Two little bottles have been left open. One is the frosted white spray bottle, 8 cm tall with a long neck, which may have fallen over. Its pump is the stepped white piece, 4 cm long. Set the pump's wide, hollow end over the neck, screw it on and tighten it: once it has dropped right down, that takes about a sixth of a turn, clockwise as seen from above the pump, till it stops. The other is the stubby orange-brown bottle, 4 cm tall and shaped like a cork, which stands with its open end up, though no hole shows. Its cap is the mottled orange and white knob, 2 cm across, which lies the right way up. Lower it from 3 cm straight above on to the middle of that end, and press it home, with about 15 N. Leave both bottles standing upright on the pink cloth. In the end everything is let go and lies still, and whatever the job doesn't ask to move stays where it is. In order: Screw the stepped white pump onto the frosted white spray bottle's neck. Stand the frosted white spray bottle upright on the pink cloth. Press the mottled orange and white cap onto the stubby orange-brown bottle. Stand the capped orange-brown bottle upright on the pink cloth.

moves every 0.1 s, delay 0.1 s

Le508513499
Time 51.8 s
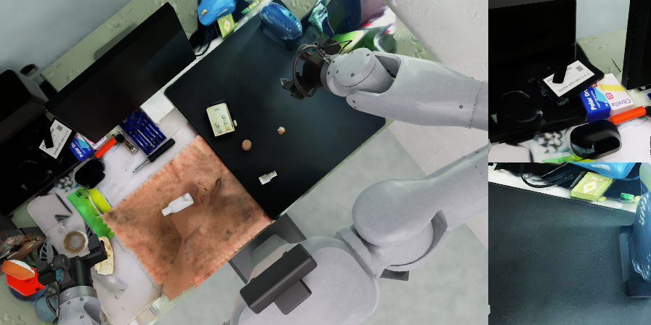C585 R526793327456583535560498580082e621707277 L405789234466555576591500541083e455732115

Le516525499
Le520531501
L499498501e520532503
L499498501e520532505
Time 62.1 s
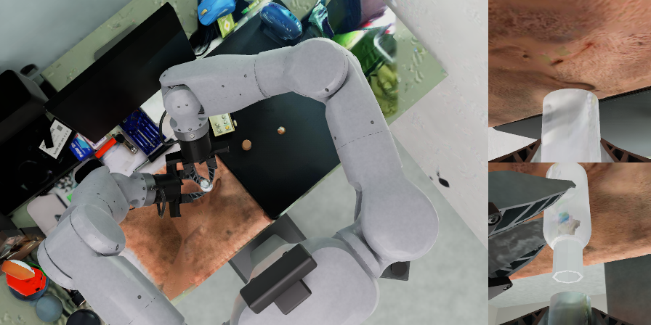C585 R478812259517571431597500525020e535727305 L479829261580560508491499600028e434717229

hold
hold
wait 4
R500502499501500501490
R500504499501500502490
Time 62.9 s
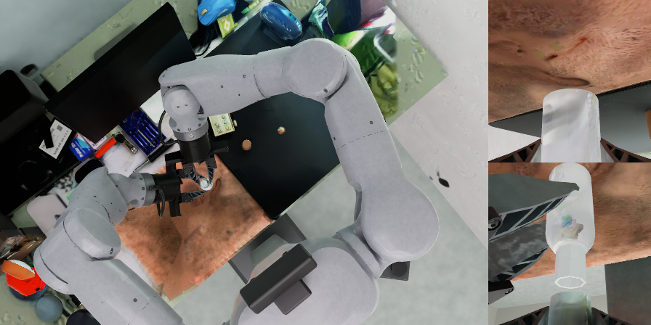C585 R477812259517571432597501525020e535727305 L479828261580560508490499600028e433717228

R501504499
R502504499
R501506499e497497499
R501508500e495497498
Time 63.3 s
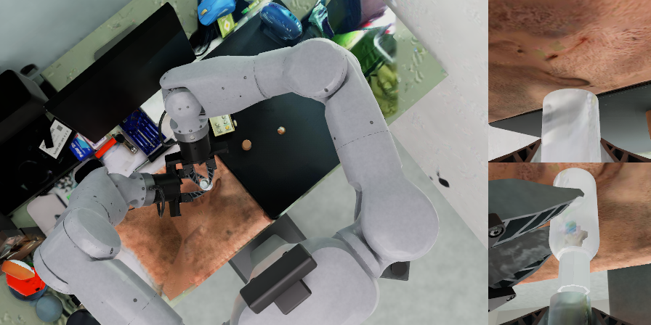C585 R477814259516571432597502524020e534727304 L479829260580560508491500600028e433717228

R500509500
R500509499
R500509498
R500508498
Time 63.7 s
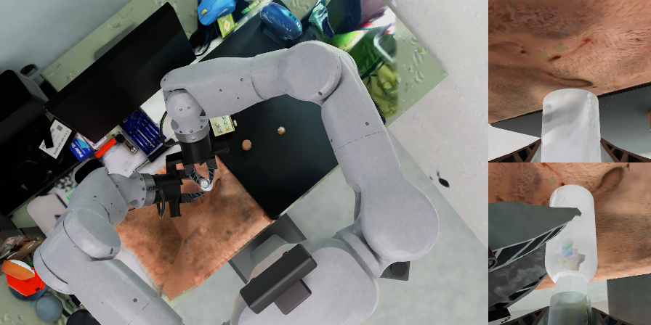C585 R477817259516572432597502525020e533727304 L479828261580560508491500600028e433717228

R500506499
R500504499
R501503499
R501503499 L502499501
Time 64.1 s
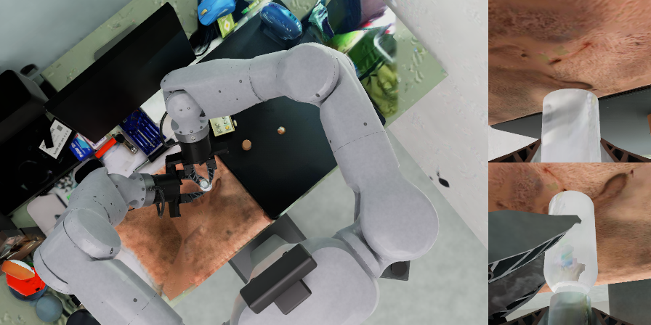C585 R477818259516572432597502525020e533728304 L478829260579560508490500600028e433717228

R501503499 L502499501
R501503499 L501499501
R501503499 L501499501
R501502499 L502499501
R502502499 L502498501
R502502499 L502498501
R501502499 L502499501
R501502499 L501499501
R501502499 L501498501
R501502499 L502499501
R502503499 L502499501
R501502499501502500490 L502499501500499499490
R501502499501505500490 L502499501500498499490
R501501499500515500490 L502498502500493500490e490498489
R501501499500524500490 L502498502500490500490e486496485
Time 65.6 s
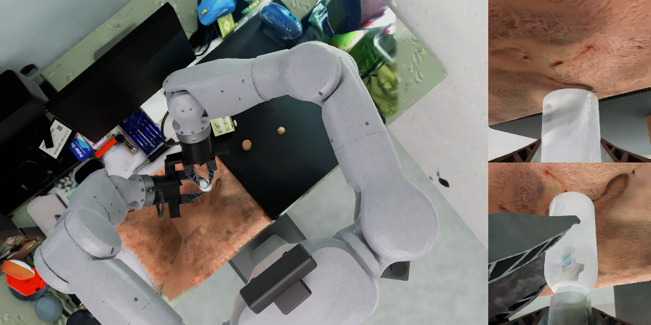C585 R476819259509573432599502515020e537728305 L478830260578561511486500599028e432717227

R501499500499530500490 L503496503501487498490
R502499500499533500490 L504496503501486498490
R502499499499533500490 L504496502501486499490
R502499499499533500490 L504496501500486499490
